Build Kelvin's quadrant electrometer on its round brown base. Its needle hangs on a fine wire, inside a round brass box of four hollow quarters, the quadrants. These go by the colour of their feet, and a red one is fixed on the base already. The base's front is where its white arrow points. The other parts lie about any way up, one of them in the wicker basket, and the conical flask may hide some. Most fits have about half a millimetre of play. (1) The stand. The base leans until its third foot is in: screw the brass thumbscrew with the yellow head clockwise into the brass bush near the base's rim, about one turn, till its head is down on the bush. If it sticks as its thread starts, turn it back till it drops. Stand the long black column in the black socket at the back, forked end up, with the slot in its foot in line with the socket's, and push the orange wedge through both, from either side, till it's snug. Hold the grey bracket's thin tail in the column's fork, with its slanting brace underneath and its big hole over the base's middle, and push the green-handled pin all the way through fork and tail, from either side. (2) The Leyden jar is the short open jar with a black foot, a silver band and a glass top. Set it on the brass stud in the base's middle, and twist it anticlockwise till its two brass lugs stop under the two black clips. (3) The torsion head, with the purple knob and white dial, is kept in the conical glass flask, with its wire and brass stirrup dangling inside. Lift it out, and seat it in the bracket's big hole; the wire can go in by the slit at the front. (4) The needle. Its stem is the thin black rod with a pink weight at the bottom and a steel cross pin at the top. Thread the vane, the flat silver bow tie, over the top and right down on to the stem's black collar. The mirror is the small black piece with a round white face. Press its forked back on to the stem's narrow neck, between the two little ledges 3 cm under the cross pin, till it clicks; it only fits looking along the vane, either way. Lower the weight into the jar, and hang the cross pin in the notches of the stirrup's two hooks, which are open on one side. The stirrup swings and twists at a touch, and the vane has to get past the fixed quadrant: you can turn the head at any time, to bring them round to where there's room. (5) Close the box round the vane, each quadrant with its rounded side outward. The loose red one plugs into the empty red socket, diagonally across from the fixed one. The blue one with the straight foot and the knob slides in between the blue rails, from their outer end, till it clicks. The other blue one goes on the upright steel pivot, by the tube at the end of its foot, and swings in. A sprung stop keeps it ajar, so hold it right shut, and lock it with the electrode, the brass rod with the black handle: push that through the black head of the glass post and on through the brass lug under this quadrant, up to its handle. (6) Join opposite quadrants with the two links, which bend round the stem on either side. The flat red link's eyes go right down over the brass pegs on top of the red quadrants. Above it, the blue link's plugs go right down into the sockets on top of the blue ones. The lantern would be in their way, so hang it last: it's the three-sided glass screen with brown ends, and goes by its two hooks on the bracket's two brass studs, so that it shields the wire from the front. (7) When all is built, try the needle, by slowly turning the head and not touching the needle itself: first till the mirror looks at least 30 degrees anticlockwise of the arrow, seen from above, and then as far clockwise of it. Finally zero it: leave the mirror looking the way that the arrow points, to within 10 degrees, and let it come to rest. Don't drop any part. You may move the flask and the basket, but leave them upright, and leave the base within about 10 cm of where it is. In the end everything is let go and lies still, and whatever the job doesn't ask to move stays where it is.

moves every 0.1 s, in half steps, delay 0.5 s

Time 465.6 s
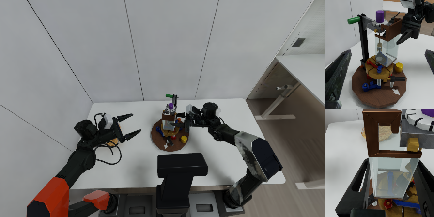C552 R506649346402515516517500599047 L468630330587503549549499413089

R502500506
R502500506
R502500506
R502502504
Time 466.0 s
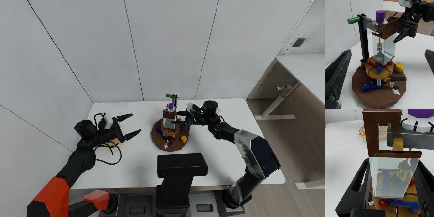C552 R506649349403515517517501599047 L468630330587503549549499413089

hold
hold
hold
hold
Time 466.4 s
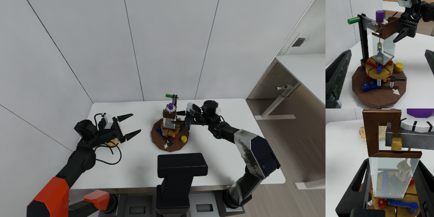C552 R506649349403515517517500599047 L468630330587503549549499413089

R502498504
R504498508
R505498512
R507502514
R499502512
R492502508
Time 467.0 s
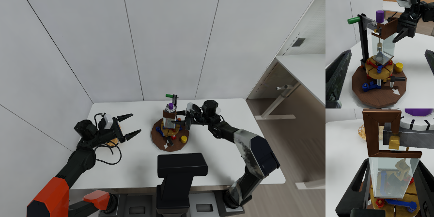C552 R506649349403515517517499599047 L468630330587503549549499413089

R492502506498504498490
R496502502498508500490
R500500502498512500490
R502500500498512500490
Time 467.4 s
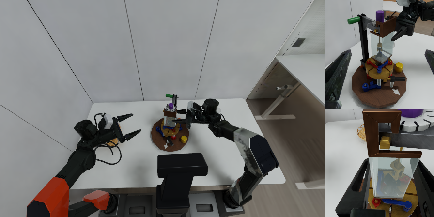C552 R507649351402515516516499599047 L468630330587503549549499413089

R502498500498512500490
R502498500498512500490
R504498498498508500490
R506498496
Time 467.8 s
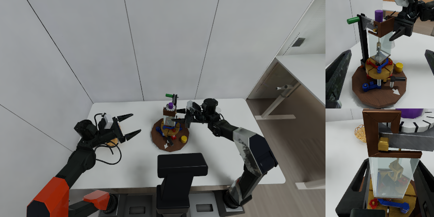C552 R507649352403515519519498598047 L468630330587503549549499413089

R504504498
R502508500
R502512500
R502514500
